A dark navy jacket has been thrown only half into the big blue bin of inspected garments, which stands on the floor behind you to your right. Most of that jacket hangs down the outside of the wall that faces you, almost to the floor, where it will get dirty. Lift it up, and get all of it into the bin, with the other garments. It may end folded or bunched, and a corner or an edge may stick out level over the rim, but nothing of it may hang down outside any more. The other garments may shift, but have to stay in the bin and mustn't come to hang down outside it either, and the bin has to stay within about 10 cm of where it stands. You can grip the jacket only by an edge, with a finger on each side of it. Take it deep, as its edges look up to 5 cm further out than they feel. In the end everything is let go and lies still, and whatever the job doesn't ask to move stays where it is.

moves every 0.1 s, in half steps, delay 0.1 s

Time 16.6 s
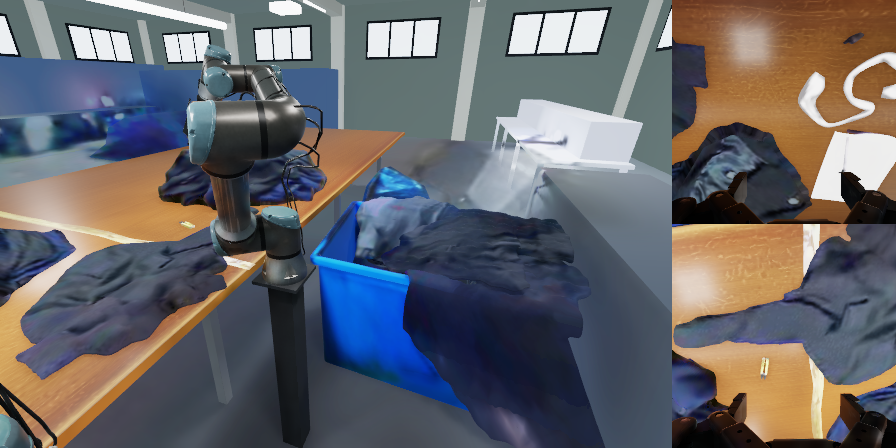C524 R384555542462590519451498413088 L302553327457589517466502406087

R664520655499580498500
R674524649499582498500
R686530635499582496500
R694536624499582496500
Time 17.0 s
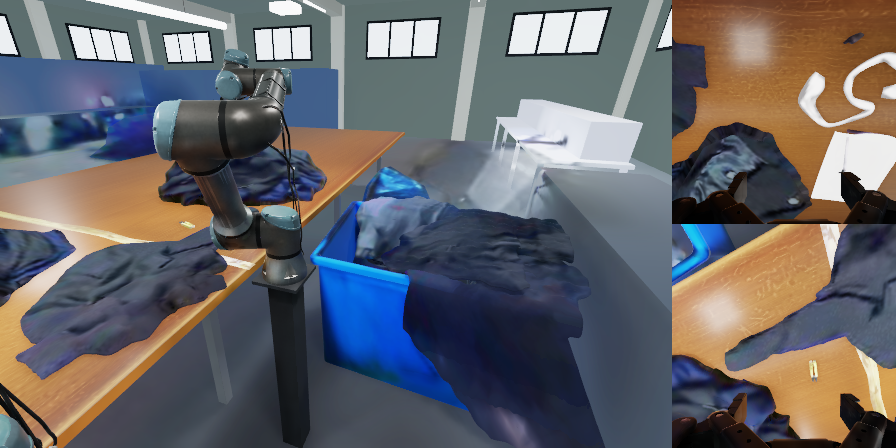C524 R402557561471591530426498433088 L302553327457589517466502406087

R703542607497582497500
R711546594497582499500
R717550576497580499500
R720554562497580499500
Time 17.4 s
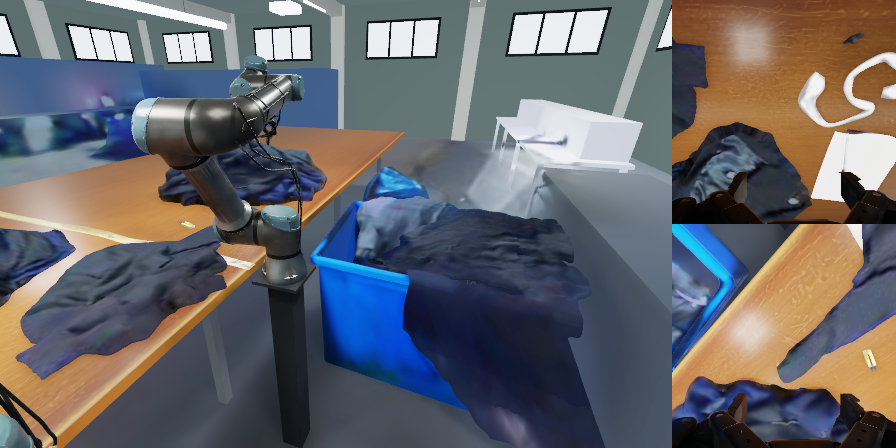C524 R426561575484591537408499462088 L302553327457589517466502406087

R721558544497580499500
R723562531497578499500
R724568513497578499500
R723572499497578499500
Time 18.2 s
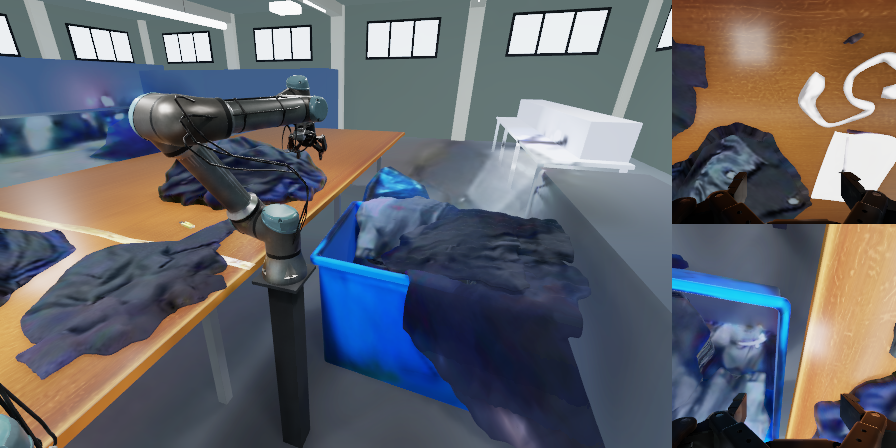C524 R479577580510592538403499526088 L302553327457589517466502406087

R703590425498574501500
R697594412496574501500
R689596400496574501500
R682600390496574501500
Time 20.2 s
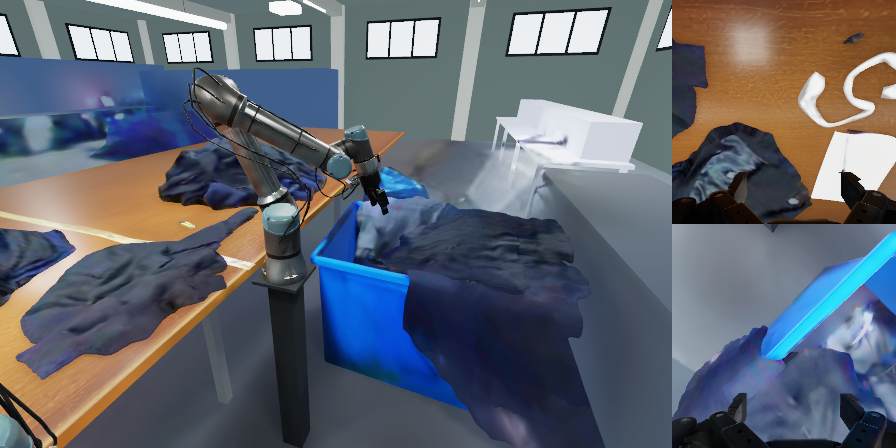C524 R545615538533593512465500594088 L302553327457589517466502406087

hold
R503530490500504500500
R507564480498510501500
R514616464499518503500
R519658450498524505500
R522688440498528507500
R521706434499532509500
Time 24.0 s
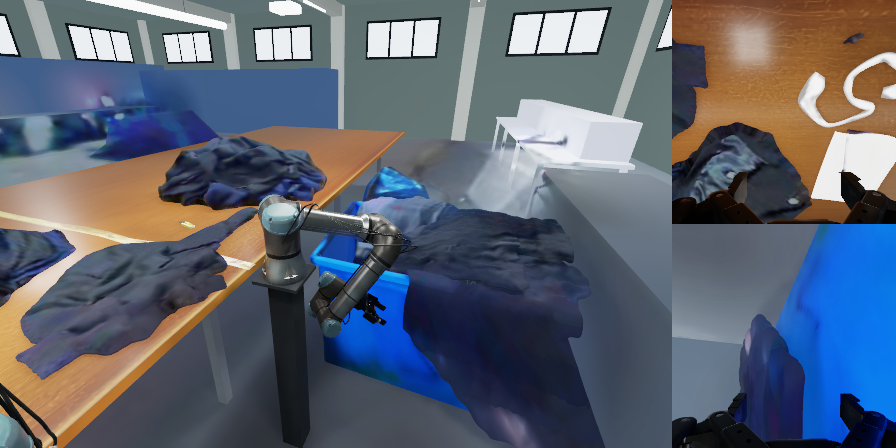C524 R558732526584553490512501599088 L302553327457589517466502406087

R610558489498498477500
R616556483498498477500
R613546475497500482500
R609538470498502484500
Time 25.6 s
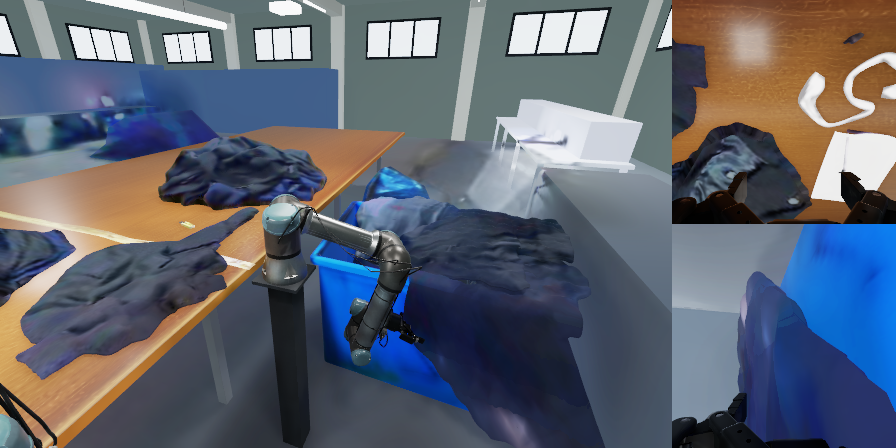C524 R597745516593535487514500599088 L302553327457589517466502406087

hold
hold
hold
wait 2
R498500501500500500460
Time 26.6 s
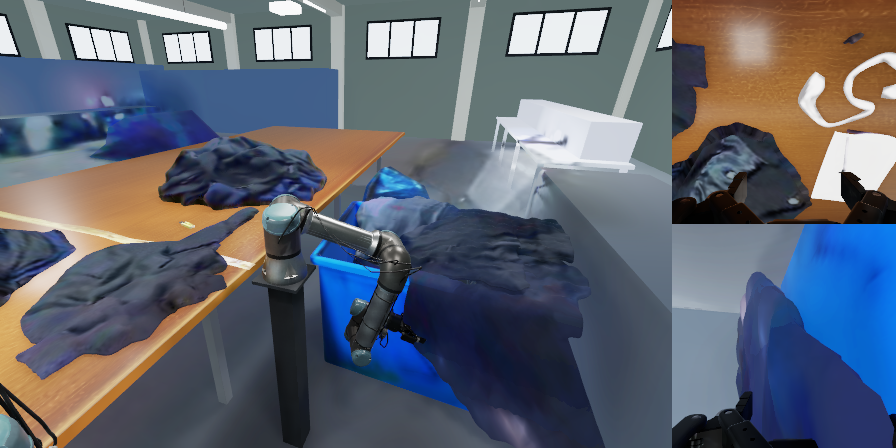C524 R597745516593536487514500599071 L302553327457589517466502406087

R500500500500500500460
R500498500500500500460
R500498500500500500460
R500498500500500500460
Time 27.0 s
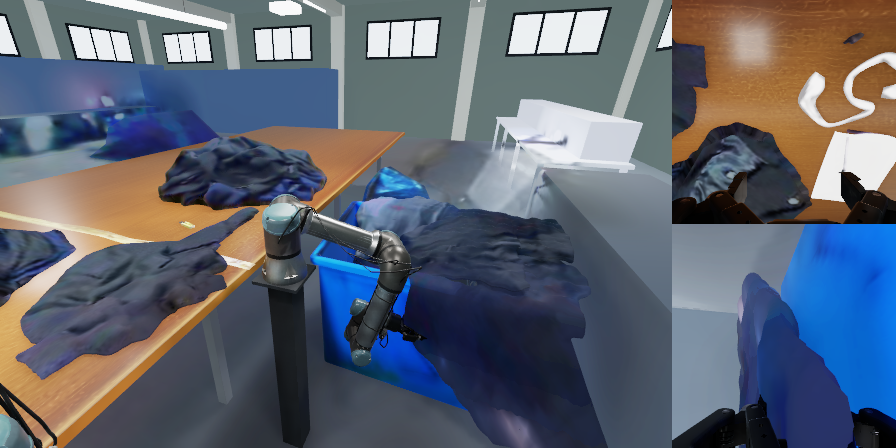C524 R597745516592536486515500599047 L302553327457589517466502406087

R500498500500500500460
R502498499499500498460
R503498501499500498460
hold
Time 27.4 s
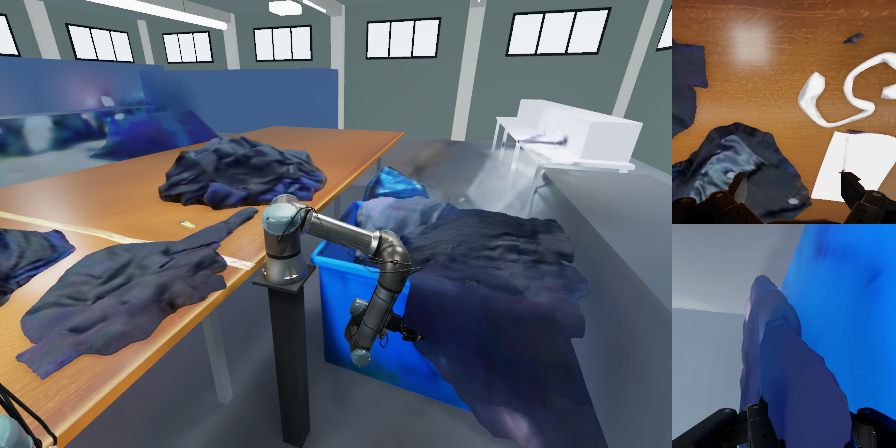C524 R597745516592536486515500599045 L302553327457589517466502406087

hold
hold
hold
hold
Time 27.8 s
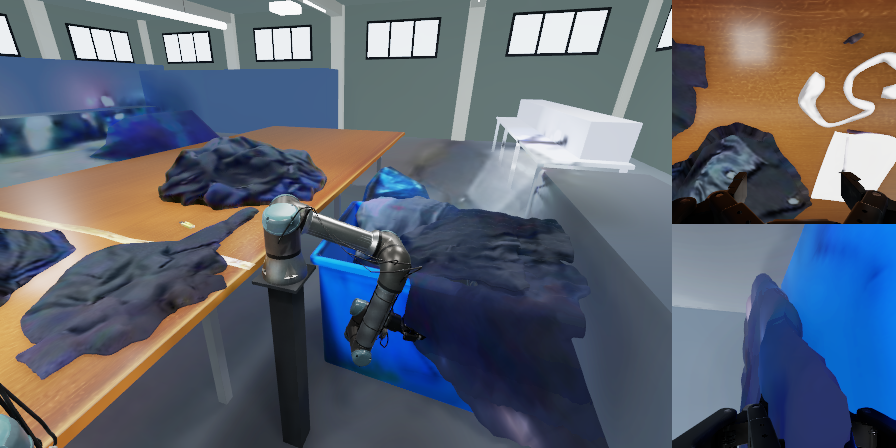C524 R597745516593535486515500599045 L302553327457589517466502406087

hold
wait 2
R494470490501500504490
R490438480
R486384465500504506490
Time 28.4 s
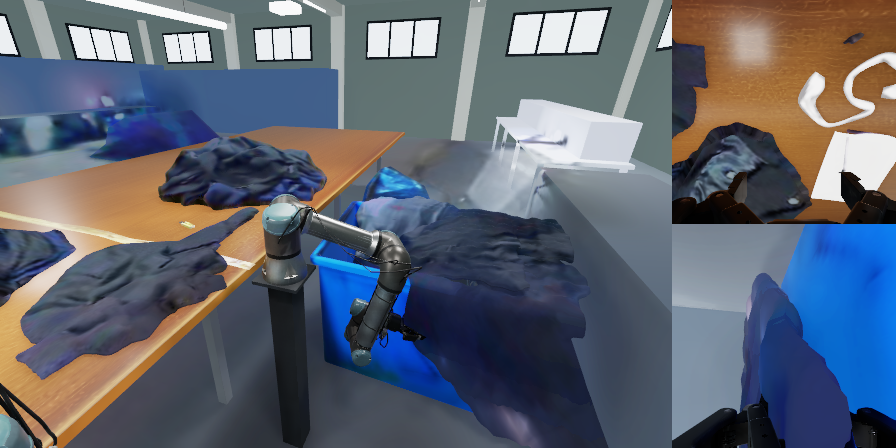C524 R597745516593535486515500599045 L302553327457589517466502406087

R486336452501506508490
R482302443501508508490
R478284438502508510490
R478272438502508510490
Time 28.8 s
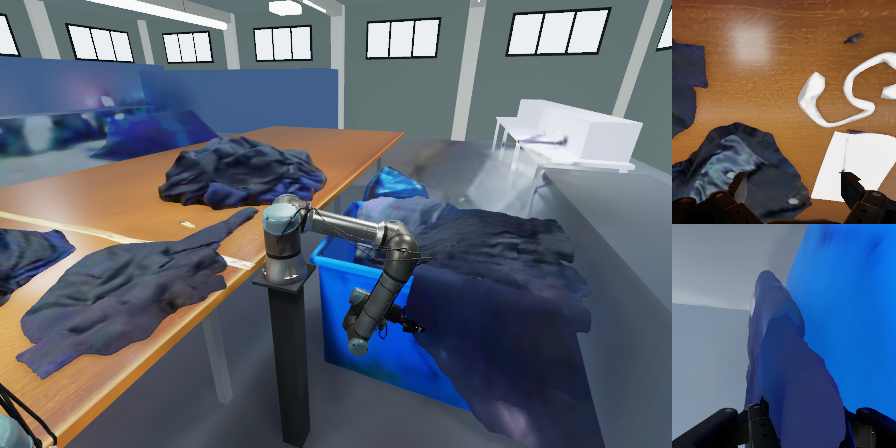C524 R595728511591539485516500599044 L302553327457589517466502406087

R477268440502508510490
R479264446501508508490
R480260450501508508490
R483254457501506508490
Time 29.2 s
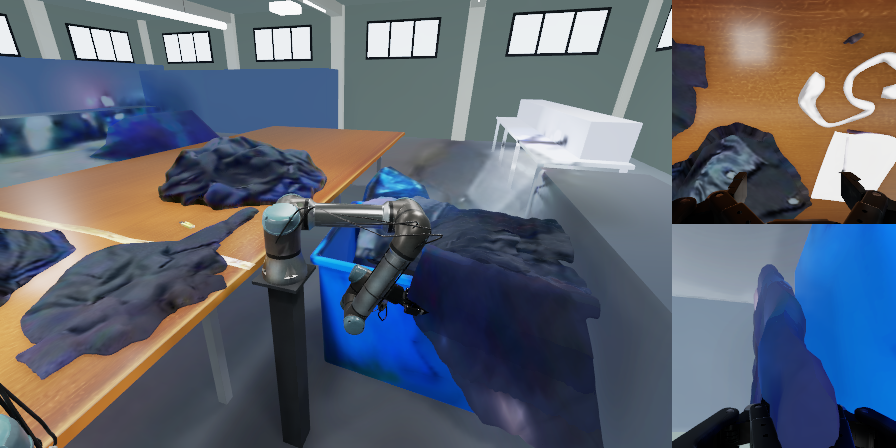C524 R592701504589543482519500598042 L302553327457589517466502406087

R484250463503504507490
R487248473503502507490
R488246479502500506490
R490244487
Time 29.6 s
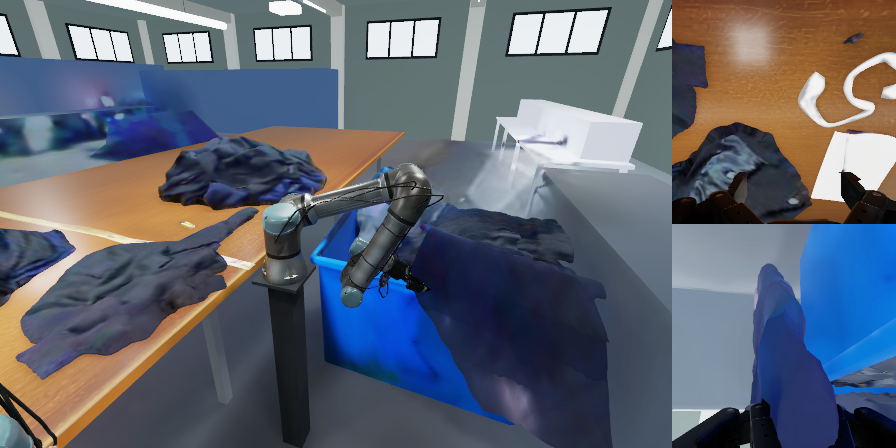C524 R591672499587546481521500598041 L302553327457589517466502406087

R490244491502498506490
R491244493500498506490
R490244495500498506490
R488246496500498506490
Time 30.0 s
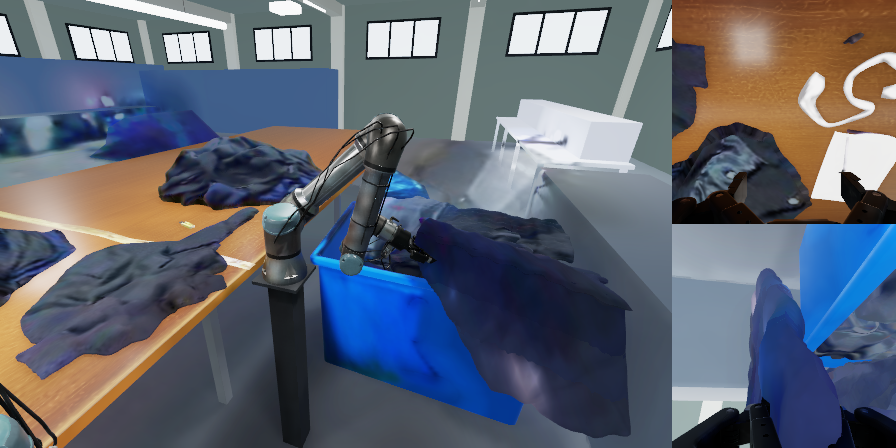C524 R591641498586548482521500598042 L302553327457589517466502406087

R487246494
R487244494502498506490
R486244497
R484240502502498506490
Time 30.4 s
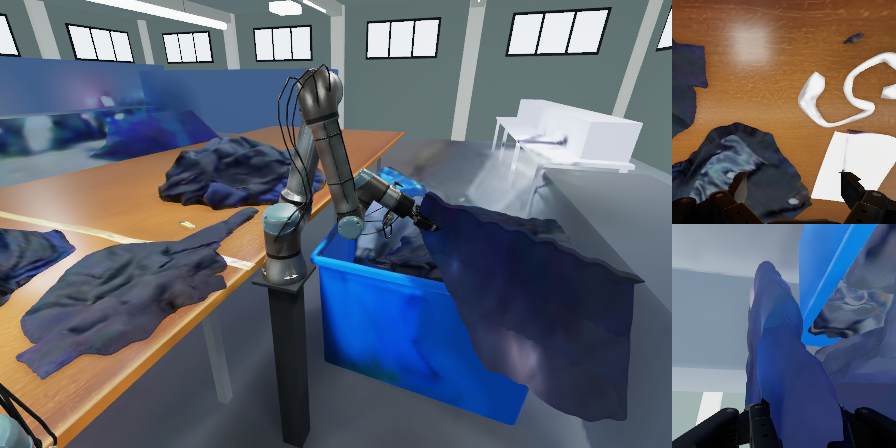C524 R590611497585550483520501598042 L302553327457589517466502406087

R481240507
R475240518501496504490
R470240527502492499490
R462240541502484495490
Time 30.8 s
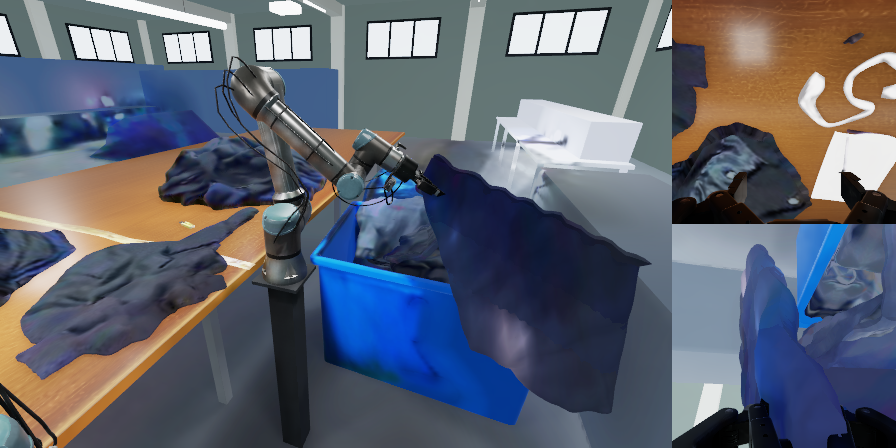C524 R589581498584552484519500598044 L302553327457589517466502406087

R456242552502478489490
R449246563500472485490
R444248571502470482490
R441254579501468480490
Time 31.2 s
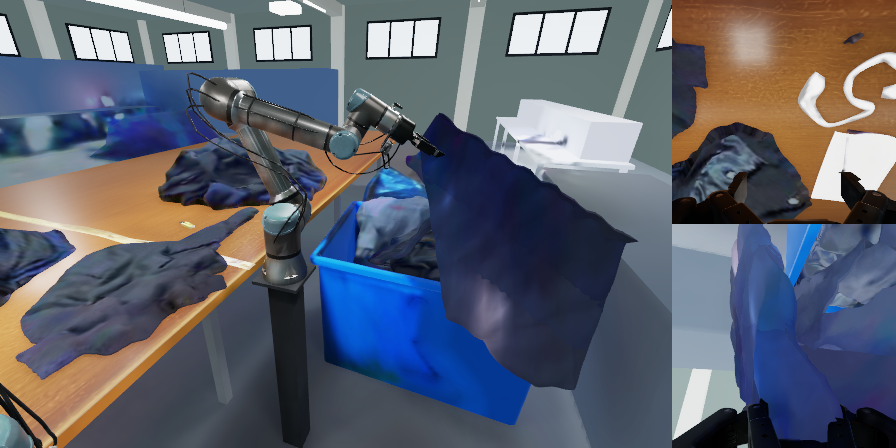C524 R585551504586550492510499599045 L302553327457589517466502406087

R437256587501466480490
R434258590501466480490
R433260593500466478490
R430260596500466478490
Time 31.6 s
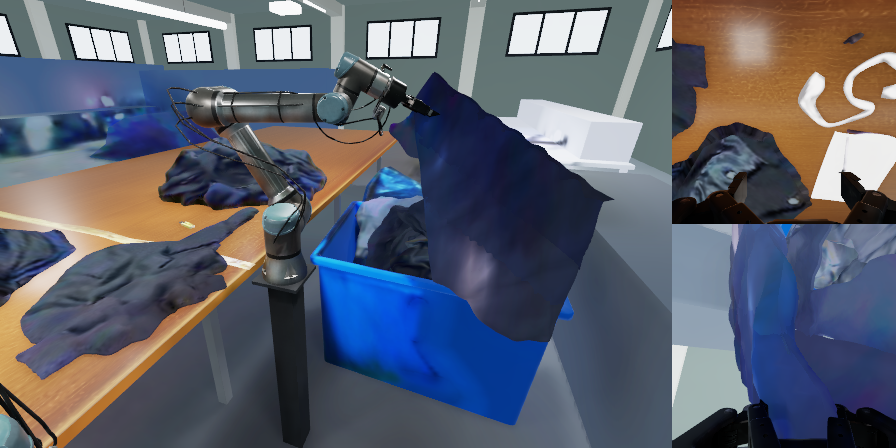C524 R579522514590543504496498600044 L302553327457589517466502406087

R430264600500466478490
R426274613501464480490
R422282625503464480490
R418300646505454479460
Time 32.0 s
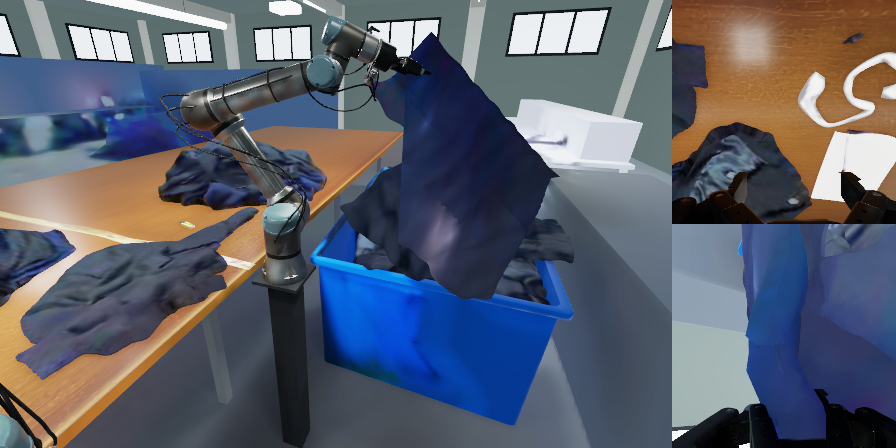C524 R571494526592535518482499598042 L302553327457589517466502406087

R413318663507446480460
R411342683509436479461
R406364698510430481461
R405388713512426482462
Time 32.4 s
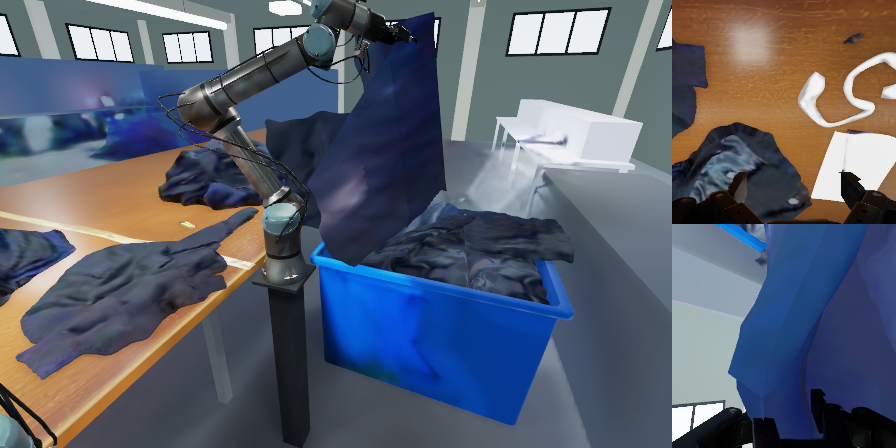C524 R561472545588527538461499592038 L302553327457589517466502406087

R403408723512424482490
R402420727513424484490
R399430731513424484490
R410440705512434487490
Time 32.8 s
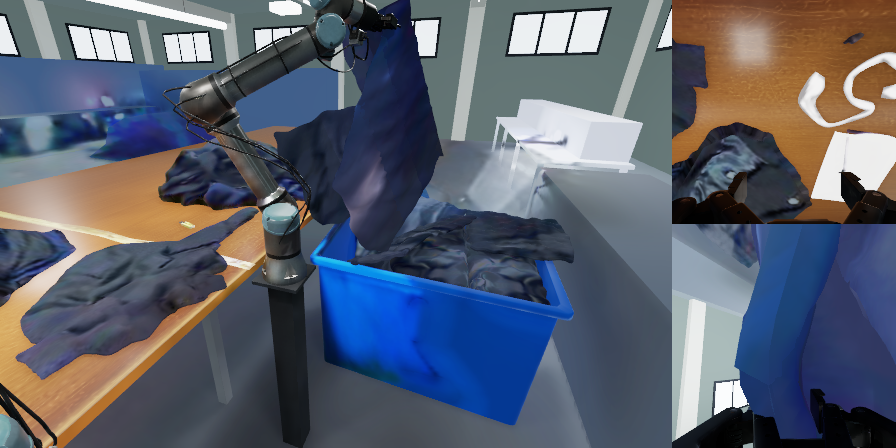C524 R551460572574519565434499575037 L302553327457589517466502406087

R421450677510442487490
R443464623507460491490
R463476577504476494490
R479486540503486497490
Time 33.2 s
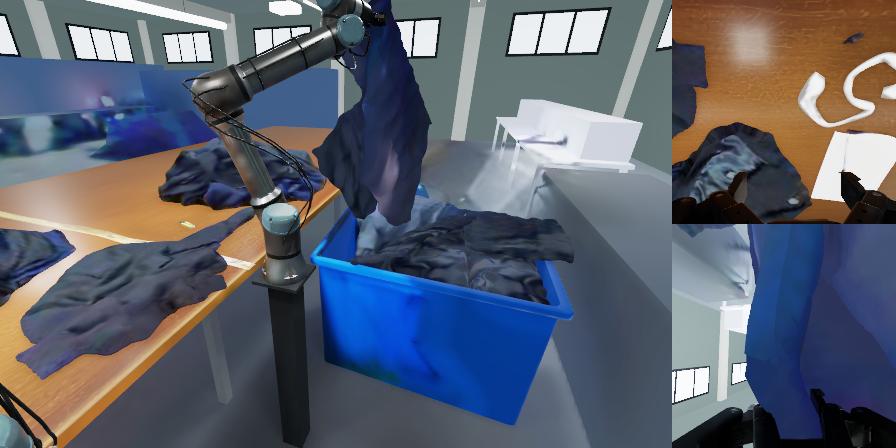C524 R541455594556513582418500557037 L302553327457589517466502406087

R488490518501494497490
R494492507
R496494501
R497494499
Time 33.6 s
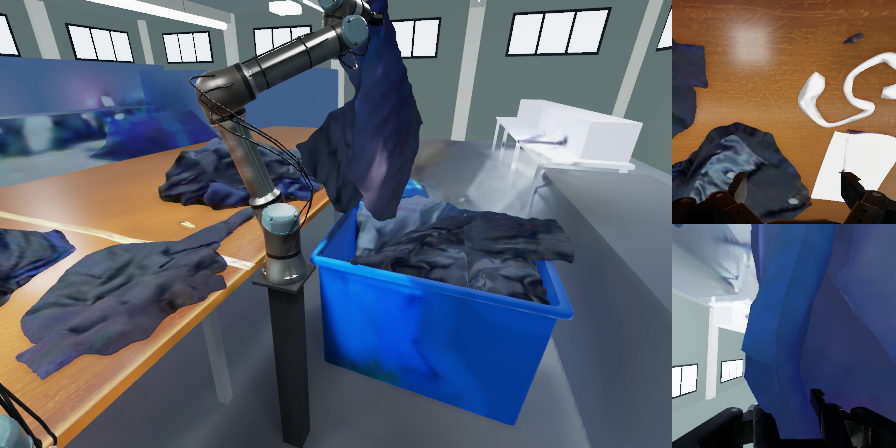C524 R540454598553512584415500553037 L302553327457589517466502406087

R497496499
hold
hold
hold
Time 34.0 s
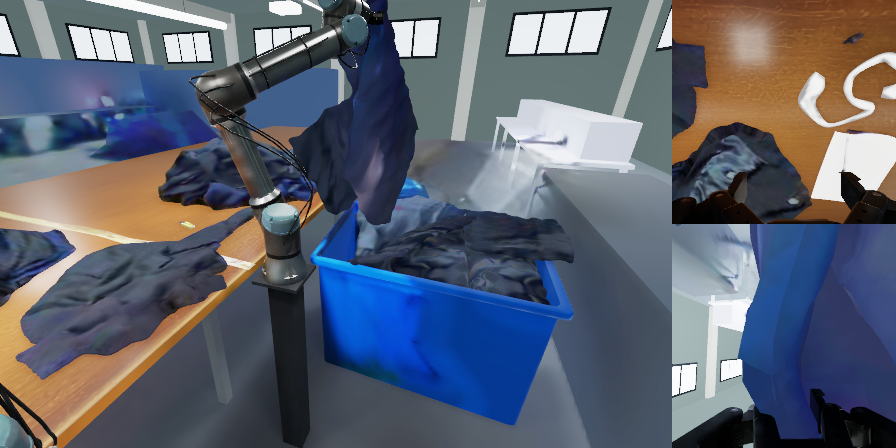C524 R539453598553511584415501553037 L302553327457589517466502406087

hold
hold
hold
hold
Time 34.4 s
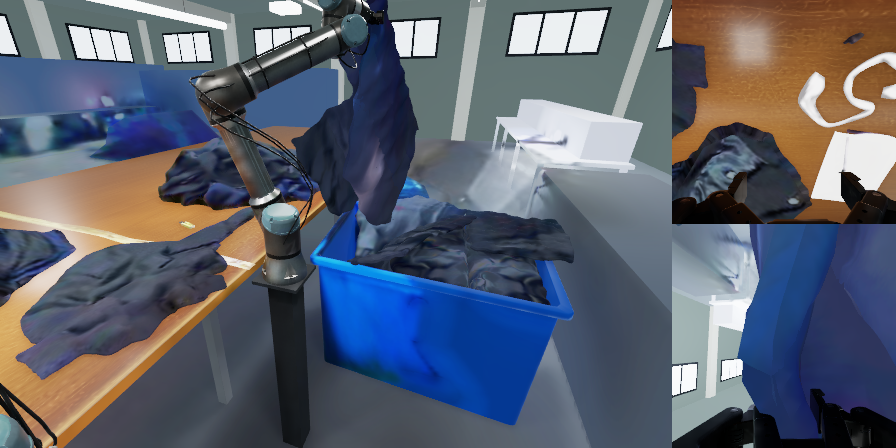C524 R539453598553511584415501553037 L302553327457589517466502406087

hold
R500510528501496502490
R500520556501492502490
R501534603503486501490
R501544639503480501490
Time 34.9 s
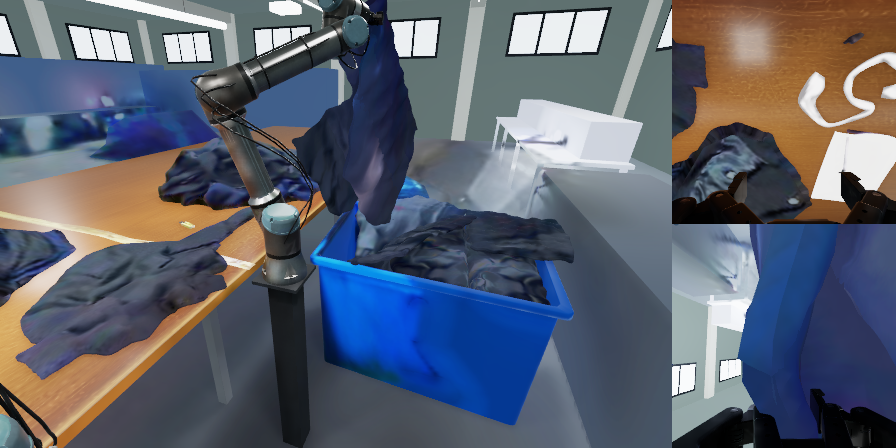C524 R539454600552511585415500552037 L302553327457589517466502406087

R503562660502474499490
R504580670502472499490
R510610653503478501490
R518634633503484503490
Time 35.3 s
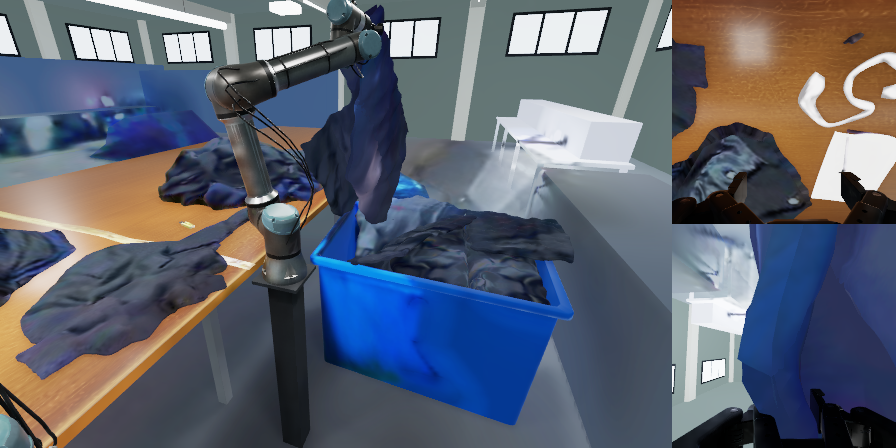C524 R540461618543510589410500544037 L302553327457589517466502406087

R524658600502492506490
R531676574503496507490
R536684553503498507490
R539688540503498507490
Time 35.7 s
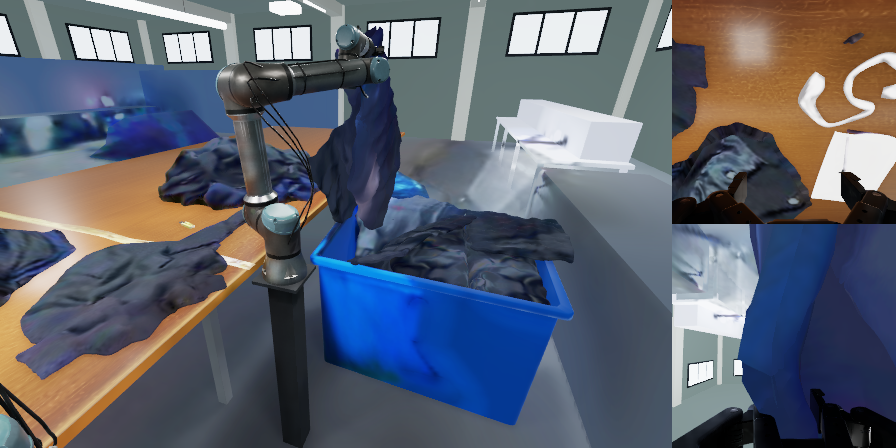C524 R542478631539510592408498539037 L302553327457589517466502406087

R548688529503500507490
R555688519503500507490
R571686506504500509490
R585684497504500511490
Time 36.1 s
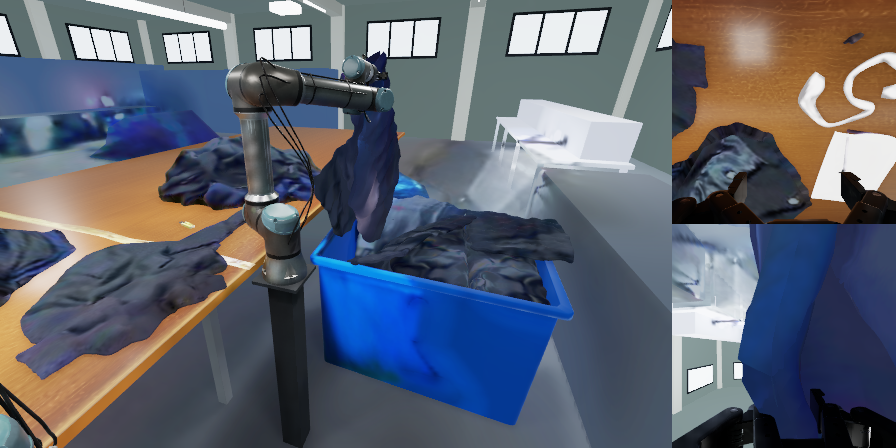C524 R548500635538510592408495539037 L302553327457589517466502406087

R607682482507502519490
R623678469509502524490
R644668452509504529490
R657658441510504531490
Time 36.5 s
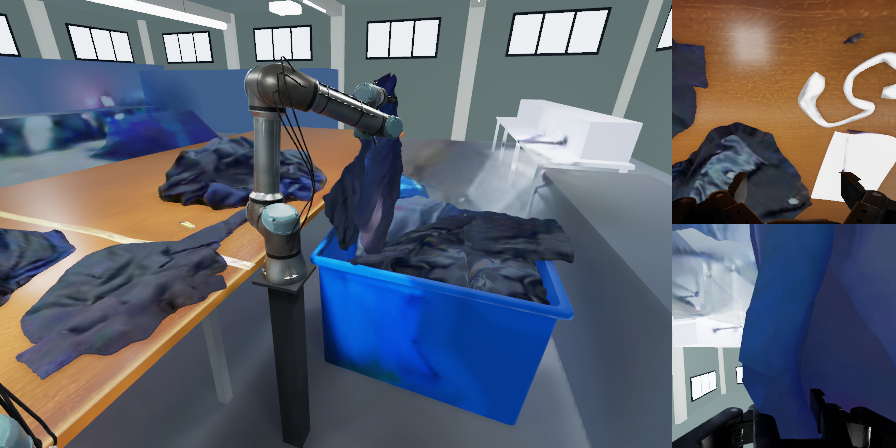C524 R560522634538510592409488539037 L302553327457589517466502406087

R670648429510504531490
R676642423511504532490
R679636419512504532490
R683632418512504532490
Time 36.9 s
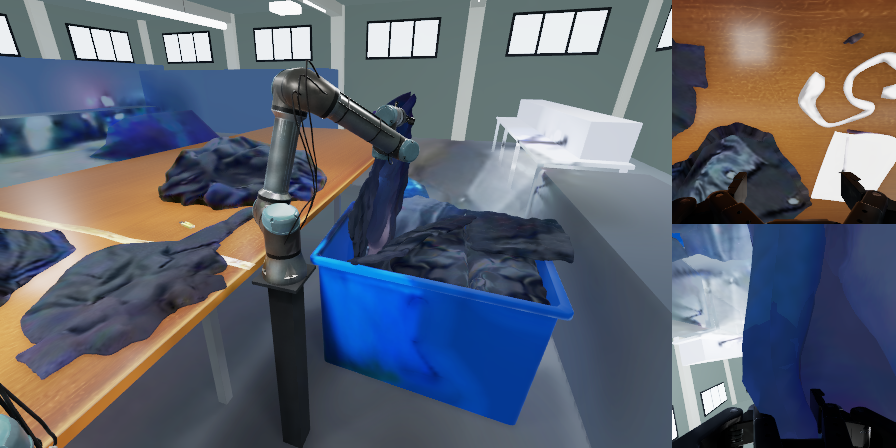C524 R579540626538511592412475540037 L302553327457589517466502406087

R683630418512504532490
R684630417512504530490
R682632416510504531490
R682632416510504531490
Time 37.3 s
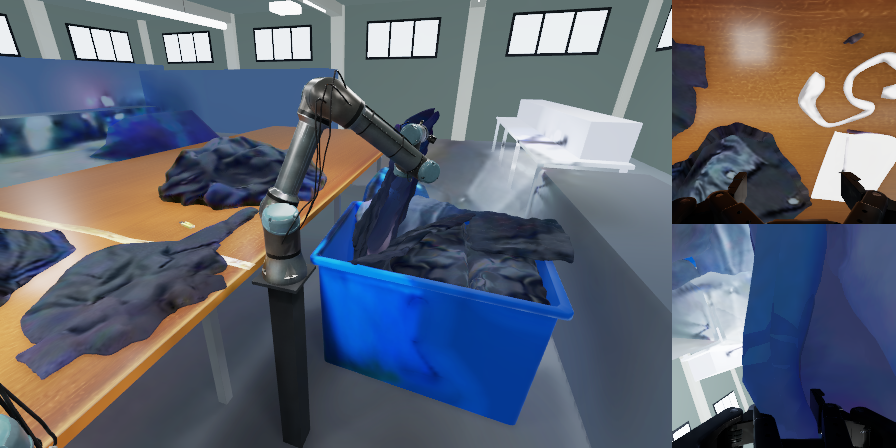C524 R601555617538511592417461540037 L302553327457589517466502406087

R678638417511504532490
R676642418512504532490
R670650418511504532490
R666656420509504535490
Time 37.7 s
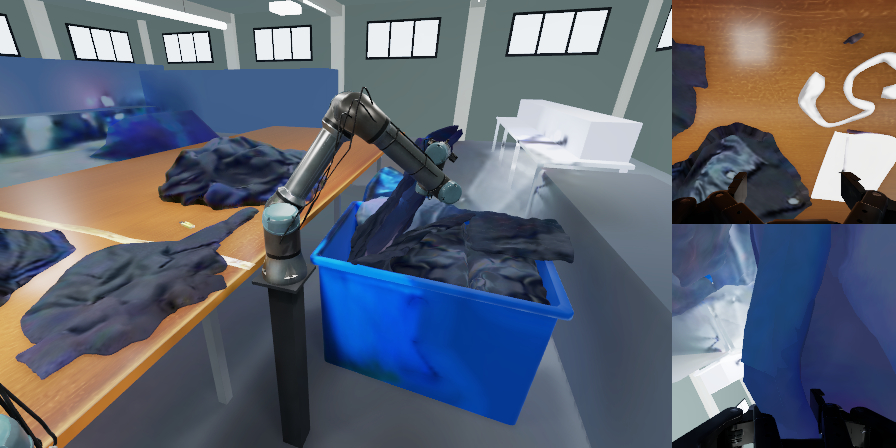C524 R623571607538512592423449539037 L302553327457589517466502406087

R658664421508506536490
R652672423505506539490
R646680423503506542490
R641686426503506542490
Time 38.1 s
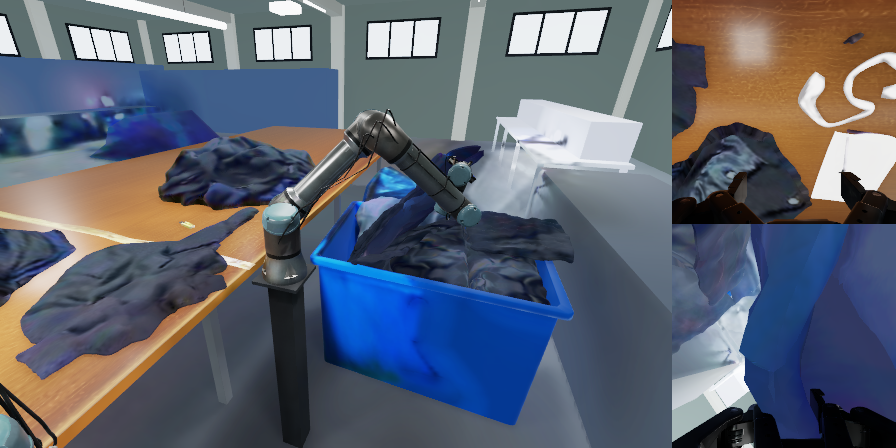C524 R642589598538515591432438539037 L302553327457589517466502406087

R635690428503506542490
R631692429503506542490
R626698431503508542490
R619702432502508542490
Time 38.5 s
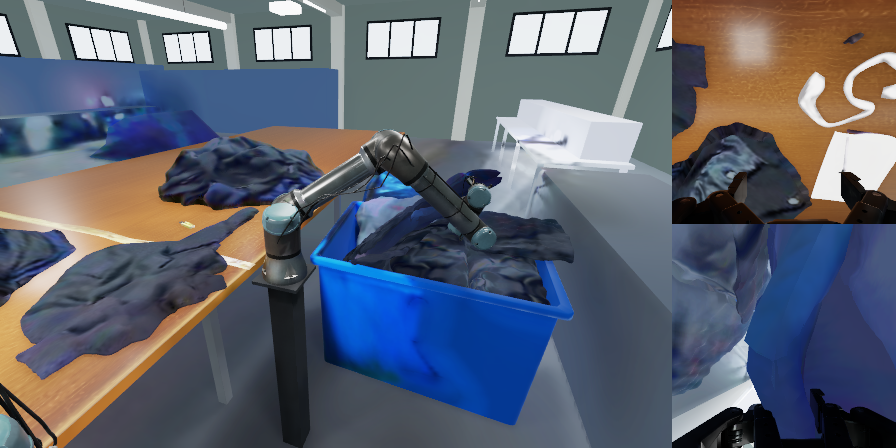C524 R659611590537520591445427539037 L302553327457589517466502406087

R600692442502508542490
R582678451500508543490
R564666460500508543490
R550660468498508544490
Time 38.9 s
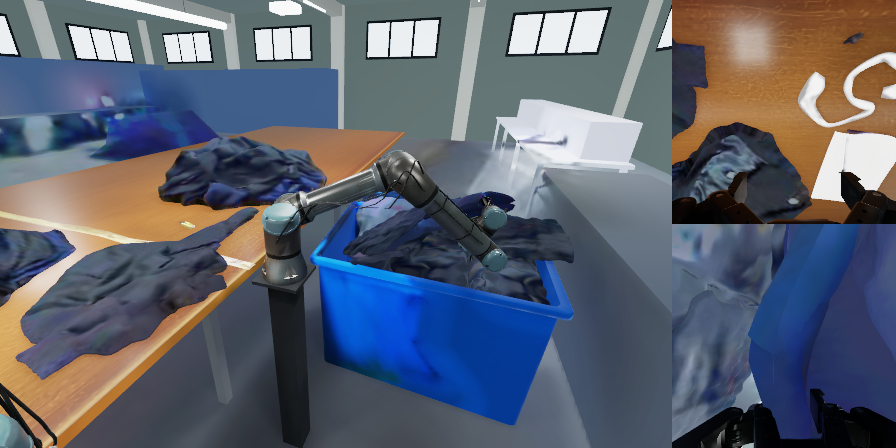C524 R671633583536526590459418540037 L302553327457589517466502406087

R541656473498508544490
R535654475498508544490
R528638478497508537490
R523620482498506533490
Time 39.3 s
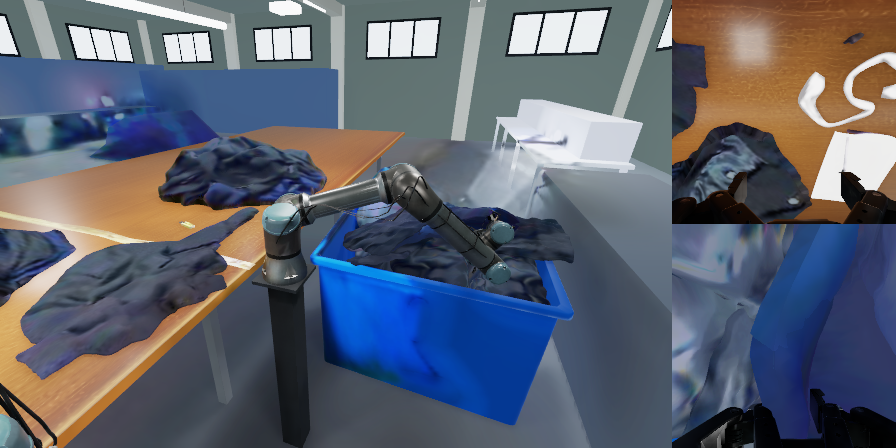C524 R677651579534532588475412542037 L302553327457589517466502406087

R515588488499504524490
R508562493498502516490
R501542497498502511490
R497528499498500507490
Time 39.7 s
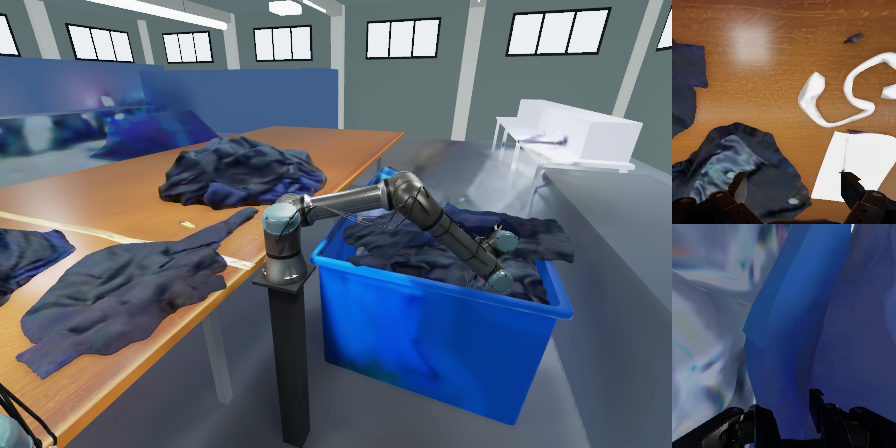C524 R680661577532536587485411543035 L302553327457589517466502406087

R496520501500500504466
R496516501499500503467
R496514501501500502467
R496514501
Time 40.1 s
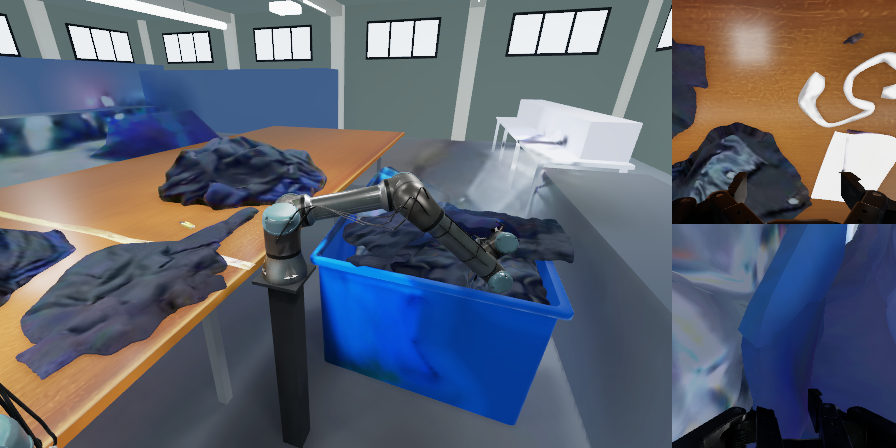C524 R680662577532537587487411543032 L302553327457589517466502406087

R496512501
R496510501
R496508501
R496508501
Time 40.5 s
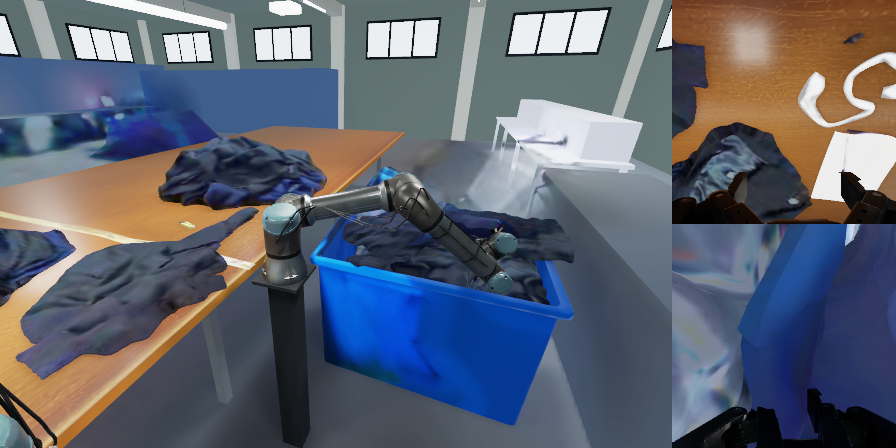C524 R680663577532537587487411543031 L302553327457589517466502406087

R498506501
R498506501
R498506501
R498506501
R498506501
R498506501
R498506501
R498504501
R498504501
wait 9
R498502501500500500540
R498502501500500500540
R498502501500500500540
